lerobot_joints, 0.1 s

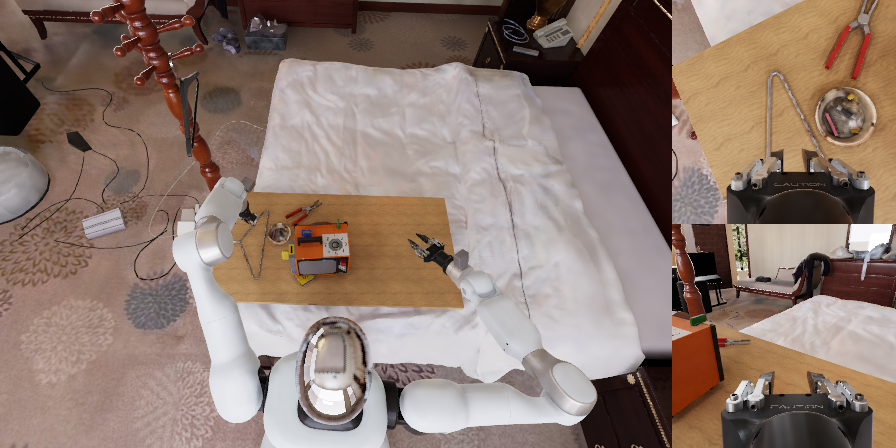R joints 24 8 -71 103 80 -1 -16, 584 -259 296, 74 58 -34, 62 -78 0, 41. L joints -67 -70 150 -66 -125 37 31, 633 375 221, 21 -3 -98, -38 -92 -6, 24. Camera -92 1 1411, 54 3 -84, 8 -100 2
{"right_j1.pos": 23.9, "right_j2.pos": 7.7, "right_j3.pos": -71.4, "right_j4.pos": 102.9, "right_j5.pos": 79.7, "right_j6.pos": -1.5, "right_j7.pos": -16.0, "right_grip.pos": 41, "left_j1.pos": -66.9, "left_j2.pos": -70.3, "left_j3.pos": 149.9, "left_j4.pos": -65.8, "left_j5.pos": -124.9, "left_j6.pos": 37.2, "left_j7.pos": 31.0, "left_grip.pos": 24}

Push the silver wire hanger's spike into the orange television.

{"right_j1.pos": 23.9, "right_j2.pos": 7.7, "right_j3.pos": -71.4, "right_j4.pos": 102.9, "right_j5.pos": 79.7, "right_j6.pos": -1.5, "right_j7.pos": -16.0, "right_grip.pos": 40, "left_j1.pos": -63.0, "left_j2.pos": -65.4, "left_j3.pos": 151.2, "left_j4.pos": -63.0, "left_j5.pos": -122.3, "left_j6.pos": 32.3, "left_j7.pos": 34.1, "left_grip.pos": 25}
